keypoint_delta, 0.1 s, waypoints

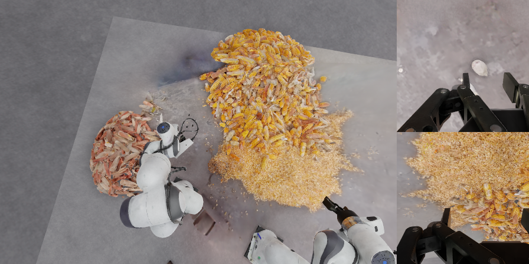R 643 990 -125, 22 89 39, -87 0 49, 88. L -122 1298 180, 16 98 -16, -73 1 -68, 47. Camera 1374, 0 98 21, 100 0 0

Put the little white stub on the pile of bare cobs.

R500500500504500498496500502 L499502502504499503497500497
